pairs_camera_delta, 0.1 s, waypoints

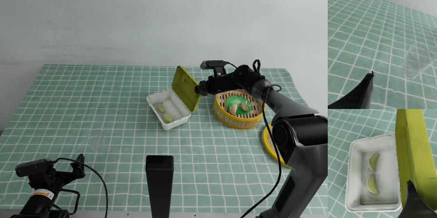R 143 -76 824, -47 9 88, 87 -14 48, 28. L -310 166 658, -2 -44 90, 97 -22 -9, 100. Camera 739, 1 -65 -76

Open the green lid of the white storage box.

R: position x=-6 y=-2 z=-4 rotation rx=+0.3 ry=-1.4 rz=+0.1 grip=+26 | L: position x=+0 y=+0 z=+0
